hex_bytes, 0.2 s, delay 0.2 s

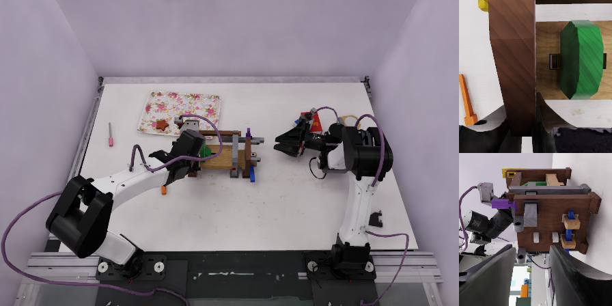R 170 855 575, -96 0 27, 0 100 -2, 36. L -124 867 509, 1 70 71, 100 1 -3, 14. Camera 952, 0 85 53, 100 0 0

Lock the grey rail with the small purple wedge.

7E47FD87780080880293C800800800800800800FFF
